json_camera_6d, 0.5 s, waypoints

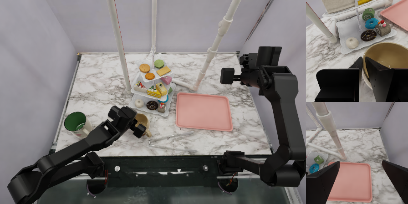R 357 -115 690, 2 -26 96, 100 2 -2, 84. L -99 72 813, 30 -29 91, 82 57 -9, 5. Camera 850, 0 -49 -87
{"right": {"position": [0.357, -0.115, 0.690], "rotation": [0.016, -0.965, -0.263, 1.000, 0.021, -0.016], "gripper": 0.084}, "left": {"position": [-0.099, 0.072, 0.813], "rotation": [0.488, -0.772, -0.406, 0.818, 0.567, -0.095], "gripper": 0.005}}

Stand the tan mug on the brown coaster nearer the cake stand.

{"right": {"position": [0.357, -0.115, 0.690], "rotation": [0.017, -0.965, -0.262, 1.000, 0.022, -0.018], "gripper": 0.086}, "left": {"position": [-0.099, 0.074, 0.818], "rotation": [0.483, -0.775, -0.409, 0.817, 0.566, -0.108], "gripper": 0.034}}
